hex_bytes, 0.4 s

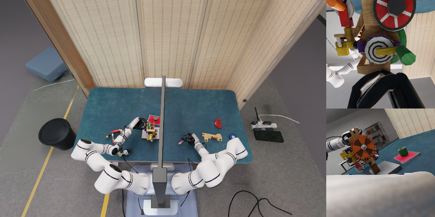R 161 1217 523, -90 -7 43, 34 49 80, 30, tips -25 95 122, -43 119 146, -35 73 84, -48 74 69, -61 80 56. L -110 1109 569, 100 -8 -5, 5 -5 100, 0, tips 21 96 104, 51 105 132, 44 73 82, 57 75 69, 70 80 55. Camera 1303, 1 84 54, 100 -1 0

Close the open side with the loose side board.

84B8D95C079555966AB78800800800800800800800800800800800800800800800800800800800800800FFF800800800800800800800800800800800800800800800
